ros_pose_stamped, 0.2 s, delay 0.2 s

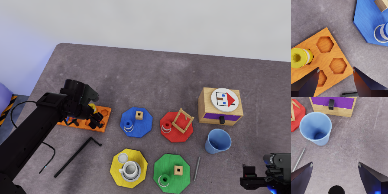R 294 -314 200, 57 8 -82, 14 -99 0, 69. L 445 241 93, 30 -22 -93, -57 -82 1, 50. Camera 152 -4 782, 51 7 -86, 12 -99 -1
right_pose: {position: {x: 0.2942, y: -0.3137, z: 0.1997}, orientation: {x: -0.951, y: -0.067, z: -0.302, w: 0.022}}
right_gripper: {position: 0.0693}
left_pose: {position: {x: 0.4452, y: 0.2411, z: 0.0933}, orientation: {x: 0.938, y: -0.290, z: 0.178, w: 0.063}}
left_gripper: {position: 0.0496}

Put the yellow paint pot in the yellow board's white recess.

right_pose: {position: {x: 0.2940, y: -0.3136, z: 0.1997}, orientation: {x: -0.951, y: -0.067, z: -0.302, w: 0.022}}
right_gripper: {position: 0.0702}
left_pose: {position: {x: 0.4831, y: 0.2986, z: 0.0885}, orientation: {x: 0.935, y: -0.281, z: 0.208, w: 0.060}}
left_gripper: {position: 0.0503}
